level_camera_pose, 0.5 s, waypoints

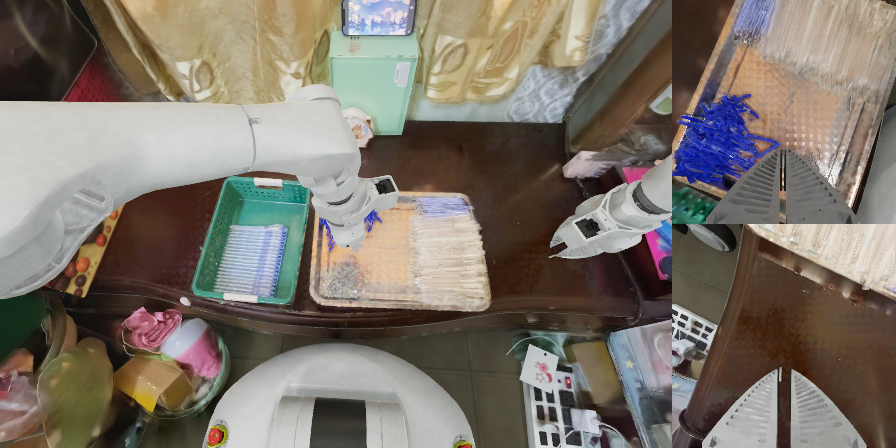R 477 669 282, 4 100 9, -36 -7 93, 14. L 28 662 292, 14 99 5, 31 0 -95, 3. Camera 722, -2 89 46, 100 2 0
R619667321504600509464493593014 L507666323514599505531500405003

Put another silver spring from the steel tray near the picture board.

R589661324503599511435494576014 L479650326510599506532503405001
